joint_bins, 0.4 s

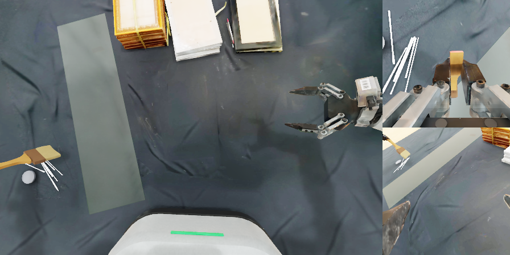R joints -2 17 -73 81 72 14 -57, 400 -233 309, 18 90 -41, 90 -32 -31, 101. L joints 125 -50 -74 -97 -111 22 -19, 220 668 221, 55 25 -80, 81 -40 43, 11. Camera 302 -1 701, 11 4 -99, 1 -100 -4

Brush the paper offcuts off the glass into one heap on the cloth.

128 128 128 128 128 128 128 254 123 127 131 106 99 124 87 0
